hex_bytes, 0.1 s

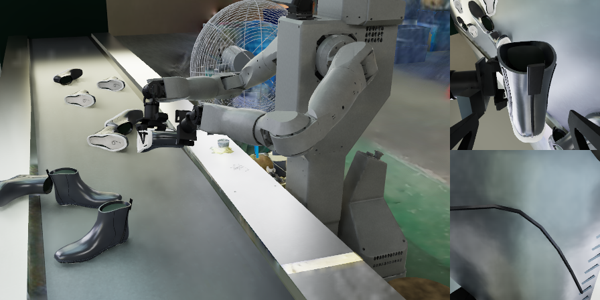R -292 675 1936, 0 88 -47, -83 -27 -50, 58. L -172 599 1831, -47 52 72, 4 82 -57, 83. Camera 854, 0 34 94, 100 0 0

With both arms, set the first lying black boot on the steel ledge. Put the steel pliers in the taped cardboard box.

800800800800800800CC97E67FF87B80080080011D
